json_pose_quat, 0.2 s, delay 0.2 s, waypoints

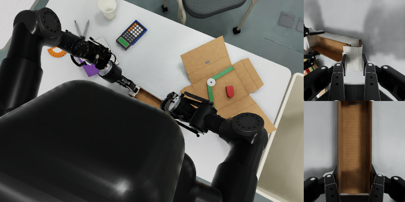R 234 -27 12, 3 28 -96, 99 -11 0, 55. L 251 114 38, -3 -63 -78, 10 77 -63, 30. Camera 89 -55 1047, 15 7 -99, 44 -90 0
{"right": {"position": [0.234, -0.027, 0.012], "rotation": [0.096, -0.737, -0.661, -0.104], "gripper": 0.055}, "left": {"position": [0.251, 0.114, 0.038], "rotation": [0.002, 0.055, 0.941, -0.335], "gripper": 0.030}}

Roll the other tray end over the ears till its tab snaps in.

{"right": {"position": [0.233, -0.028, 0.012], "rotation": [0.092, -0.733, -0.666, -0.105], "gripper": 0.046}, "left": {"position": [0.249, 0.100, 0.039], "rotation": [-0.005, 0.052, 0.961, -0.273], "gripper": 0.026}}
